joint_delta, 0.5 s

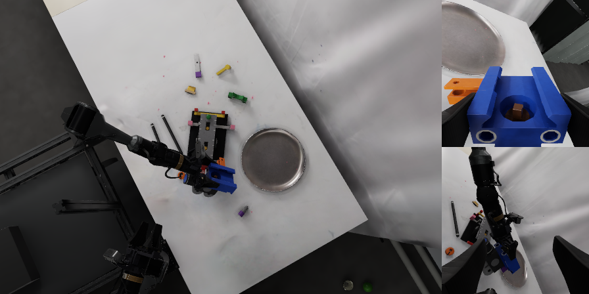R joints 42 16 -44 5 45 -55, 97 -182 377, 69 70 -18, 54 -33 77, 75. L joints -51 107 -68 -28 -8 -17, 343 -118 178, 61 -64 -47, -34 -74 58, 88. Camera 310 -223 1442, 8 14 -99, 88 -48 0

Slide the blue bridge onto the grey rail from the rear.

R500500500500500500501 L581372460258814406486
